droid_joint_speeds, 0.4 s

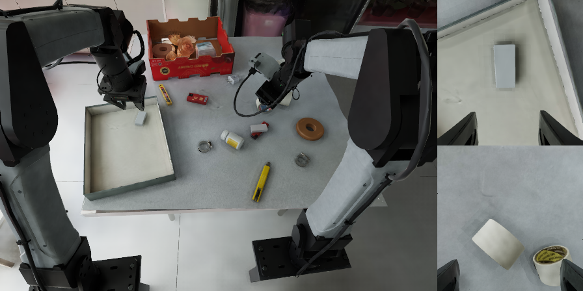R joints -4 102 70 -27 -3 -48, 440 -252 94, 52 2 -85, 60 -71 36, 76. L joints -11 116 96 -62 1 0, 411 152 94, 13 -4 -99, -19 -98 1, 47. Camera -60 -1 556, 56 -12 -82, -13 -99 6

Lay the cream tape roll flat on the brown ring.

[0.01, -0.37, -0.98, 1.36, 0.10, 1.15, 0.22, 0.00, 0.00, 0.00, 0.00, 0.00, 0.00, 0.52]
